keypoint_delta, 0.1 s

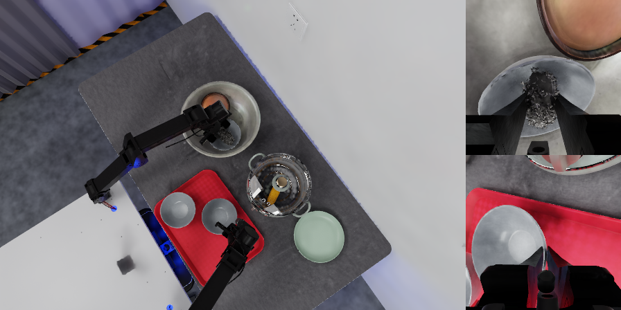R -11 1241 -12, -8 87 48, 74 38 -55, 5. L -54 1246 367, 35 94 -2, 70 -24 67, 34. Camera 1300, -1 98 22, 100 1 0

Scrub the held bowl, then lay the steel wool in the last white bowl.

R500500502490495510520509486 L500498501511496510490504490
